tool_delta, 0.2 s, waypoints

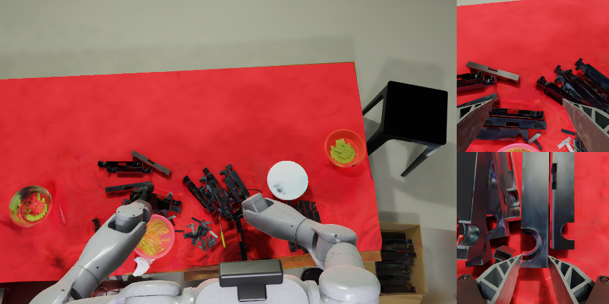R 46 1478 286, -12 97 21, 86 0 50, 29. L -269 1301 311, 16 79 59, 98 -4 -22, 83. Camera 1524, -1 94 34, 100 1 0

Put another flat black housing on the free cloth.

R499503486500500501471
